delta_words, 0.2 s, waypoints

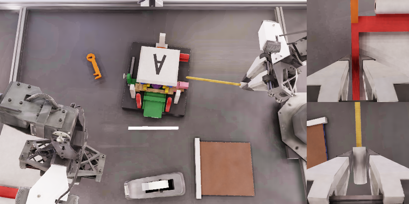R 252 644 248, -59 79 -17, 12 29 95, 15. L -180 604 15, -25 90 -36, -97 -20 16, 8. Camera 798, 1 96 30, 100 -1 0

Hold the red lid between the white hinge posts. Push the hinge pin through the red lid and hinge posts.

R right 13 down 40 near 22 tipnear 4 tipright 1 close 15 L right 5 up 17 away 6 tipnear 1 ccw 8 tipleft 1 close 8
